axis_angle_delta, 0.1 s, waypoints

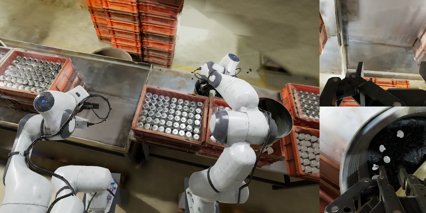R 616 -320 193, 2 23 -97, 36 -91 -21, 25. L 347 352 388, 46 -1 -89, 1 100 -1, 88. Camera -84 -37 1192, 49 1 -87, 6 -100 1

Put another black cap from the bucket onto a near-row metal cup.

right position: 0.5 0.9 -4.2; rotation: -0.58 -0.81 0.09 0.2; gripper: 2.4
